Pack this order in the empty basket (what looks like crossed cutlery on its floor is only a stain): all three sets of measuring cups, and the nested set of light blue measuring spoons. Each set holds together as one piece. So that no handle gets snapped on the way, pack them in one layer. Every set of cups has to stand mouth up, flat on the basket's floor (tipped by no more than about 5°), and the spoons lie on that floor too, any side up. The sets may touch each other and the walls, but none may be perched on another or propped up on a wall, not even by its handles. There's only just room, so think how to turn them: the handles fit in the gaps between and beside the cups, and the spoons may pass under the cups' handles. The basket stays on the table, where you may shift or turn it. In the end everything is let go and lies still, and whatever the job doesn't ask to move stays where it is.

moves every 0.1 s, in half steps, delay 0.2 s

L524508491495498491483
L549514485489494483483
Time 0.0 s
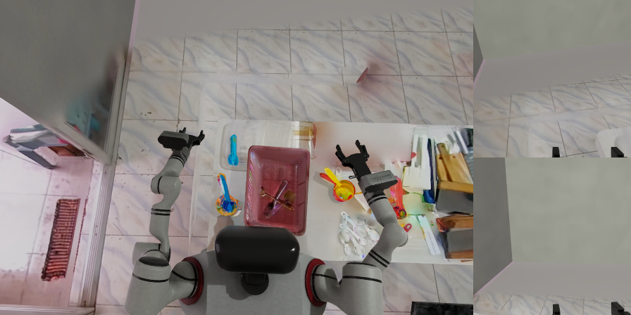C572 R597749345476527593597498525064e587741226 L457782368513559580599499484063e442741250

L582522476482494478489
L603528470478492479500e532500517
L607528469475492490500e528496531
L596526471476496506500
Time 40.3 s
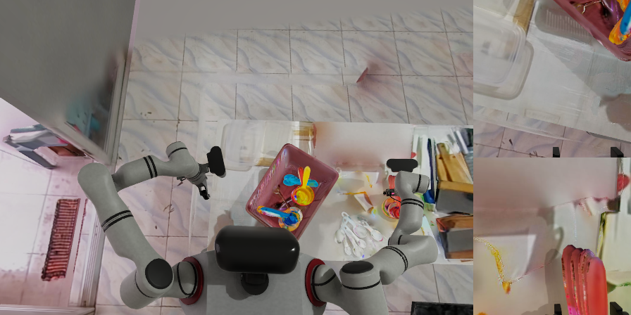C572 R664807313531595509595469493055e619717258 L473777310511599497520495402062e419678289

R500498500500500500460
R500500500500500500460
R500500500500500500460
hold
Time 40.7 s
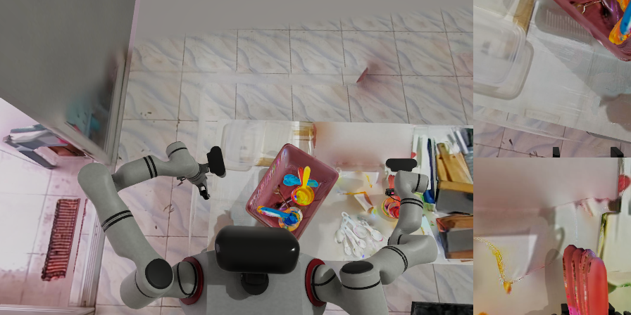C572 R664807313532595508595469493044e619717258 L473777310511599497520495402062e419678289

R501470501
R501442501
R494406500
R483386494
R449400501499502499490
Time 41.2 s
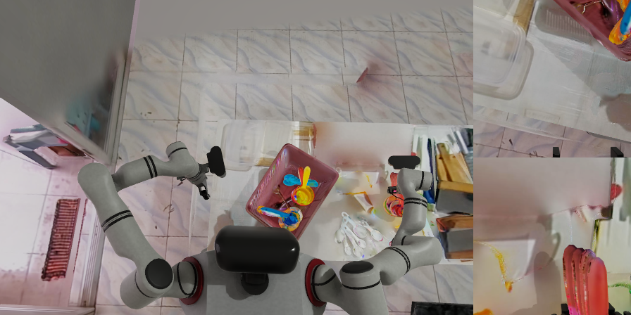C572 R663799314531595509595469493044e621714257 L473777310511599497520495402062e419678289

R418424502
R386460507499502501490
R378482509499504501490
R372498509497502500490
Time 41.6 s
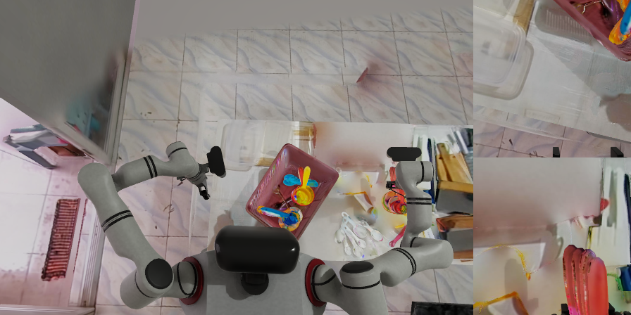C572 R650781314532594508595469491044e623711257 L473777310511599497520495402062e419678289

R373500513500502500490
R369500512500502500490
R371500513500502500490
R369500515499502501490
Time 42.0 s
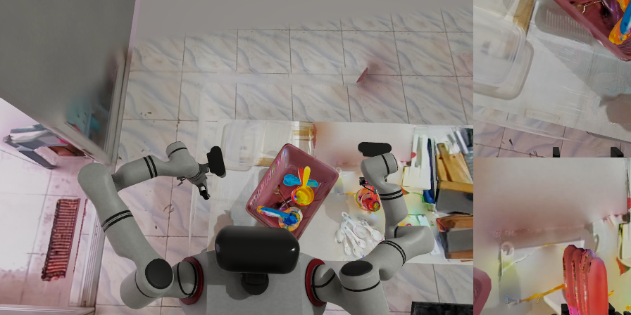C572 R625780316532595506594469486044e615716265 L473777310511599497520495402062e419678289

R369500512499504501490
R369500512
R369500512500502500490e418494556
R368498513500504500490e416484553
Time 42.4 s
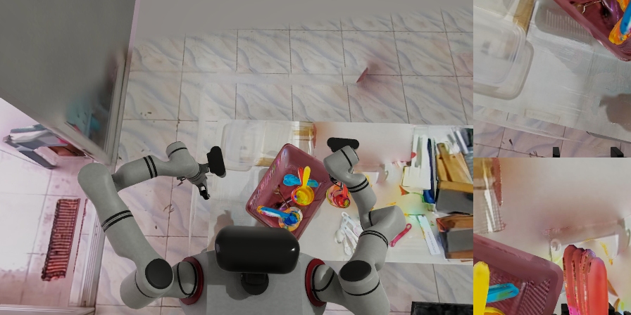C572 R599780318532595505593469482044e601720276 L473777310511599497520495402062e419678289

R369498512499502501490
R368500510499502501490
R369500509
R395504510500500500490
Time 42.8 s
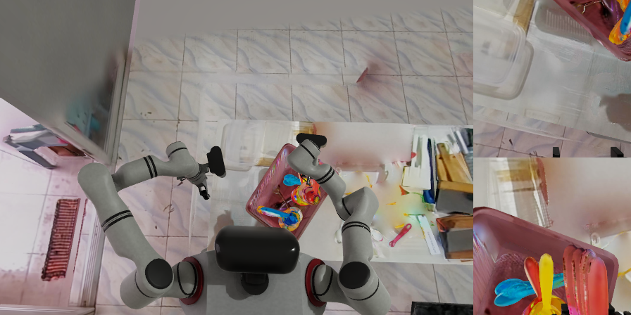C572 R573780320532595503593469478044e583718286 L473777310511599497520495402062e419678289

R426506508e448470521
R466504504e481476515
R489498502
hold
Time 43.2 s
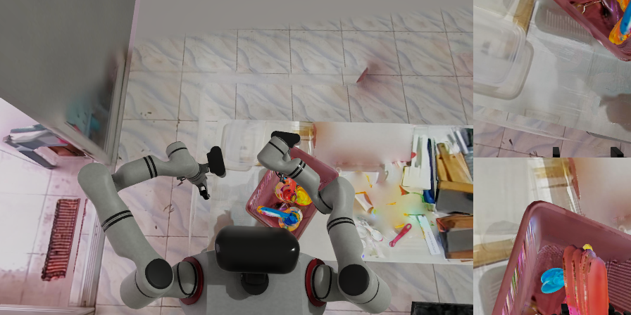C572 R554781322532595502592469477044e568714290 L473777310511599497520495402062e419678289

hold
hold
R500526500
R500554500
R500568497
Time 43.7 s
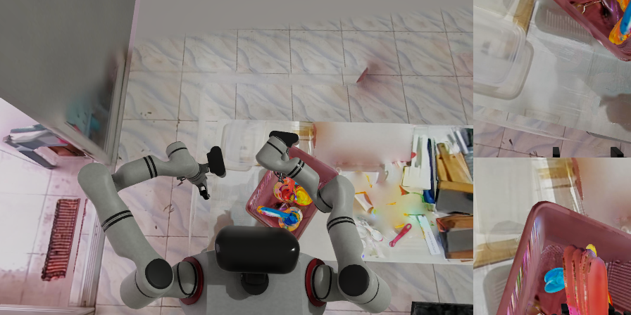C572 R554782322532595502592469477044e568713290 L473777310511599497520495402062e419678289

R500564497
R499560499e499508496
R499556499e497504497
R500546500
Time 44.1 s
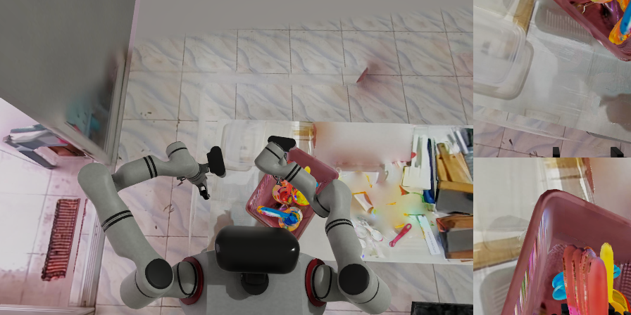C572 R554794322532595502592469477044e567717288 L473777310511599497520495402062e419678289

R499540499
R500534497
R500530500
R500522500
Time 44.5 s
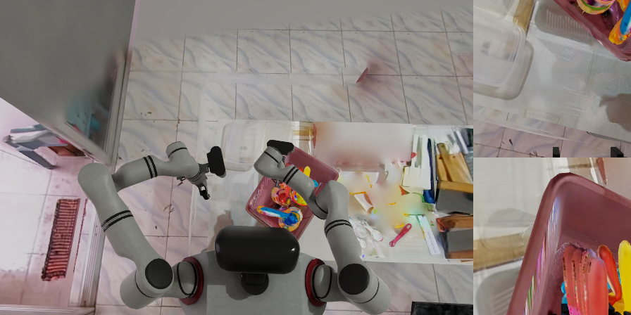C572 R554803322532595502592469477044e567718287 L473777310511599497520495402062e419678289

R500516500e500492506
R500506500500500500514e502488509
R500496503500500500510
R500496503501500499508
